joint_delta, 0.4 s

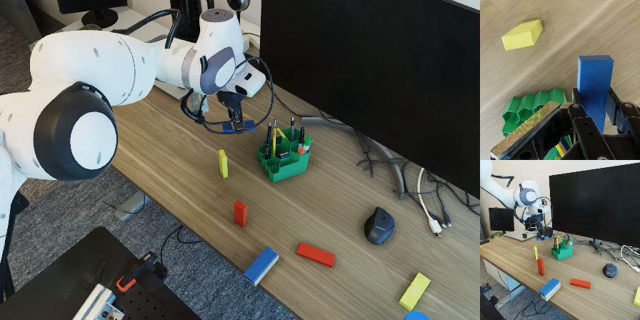R joints 33 57 -21 -70 15 128 50, 741 235 116, 12 -7 -99, 59 80 2, 29. Camera 204 -279 887, 46 43 -78, 69 -73 0

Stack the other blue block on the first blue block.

R461321547270482591197483
